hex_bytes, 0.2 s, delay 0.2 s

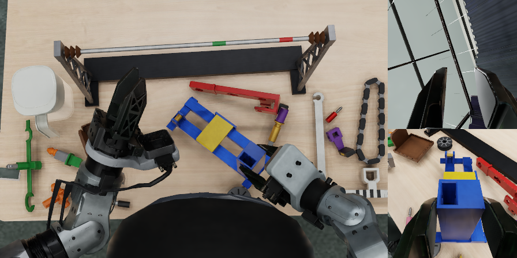R 94 675 77, -67 54 51, 63 4 78, 37. L -71 514 156, 38 -49 79, -37 70 61, 27. Camera 821, 0 98 18, 100 0 0

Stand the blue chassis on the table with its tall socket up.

7977CA8867EA8117FDFFF8008008008078097F5AC4
